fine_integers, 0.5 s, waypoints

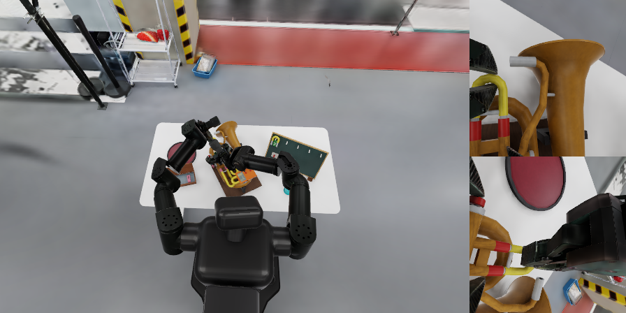R 573 161 119, 62 43 -66, 66 -74 13, 96. L 659 180 122, 33 -25 -91, -87 -46 -18, 14. Camera -147 -10 1415, 47 3 -88, 5 -100 -1
57270,16109,11910,-24985,-10446,-12010,9640,65856,17957,12239,25728,-16032,6501,1424

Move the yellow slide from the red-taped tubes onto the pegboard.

57380,16053,11914,-25036,-10409,-12027,9600,66782,18716,12534,25897,-15902,6531,233
